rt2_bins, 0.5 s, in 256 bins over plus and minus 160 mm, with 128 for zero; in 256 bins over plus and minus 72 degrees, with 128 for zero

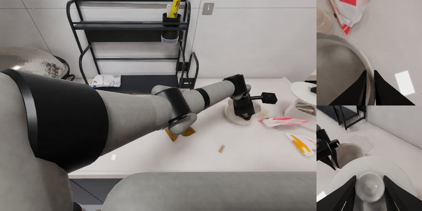R 460 -509 228, 65 60 -48, 68 -74 0, 38. L 457 -333 62, -14 -53 -84, -96 27 -1, 11. Base. Camera 62 58 550, 69 0 -72, 0 -100 0

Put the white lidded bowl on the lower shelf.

0 128 128 128 128 128 128 255 126 147 128 131 127 130 255 128 128 128
